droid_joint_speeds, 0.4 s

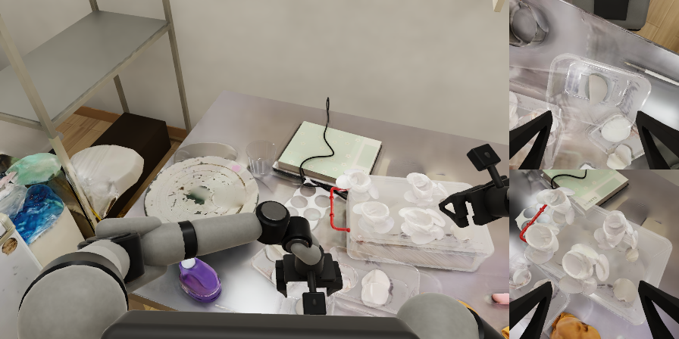R joints 8 55 33 -121 27 59 -49, 487 -401 254, 64 29 -71, 42 -91 1, 90. L joints -45 14 -71 -87 -43 -23 -77, 356 -81 94, -9 -2 -100, -5 100 -1, 88. Camera -92 -7 906, 71 5 -70, 4 -100 -3

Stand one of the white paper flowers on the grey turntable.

[0.00, 0.00, 0.00, 0.00, 0.00, 0.00, 0.00, 0.00, 0.00, 0.00, 0.00, 0.00, 0.00, 0.00, 0.00, 0.01]
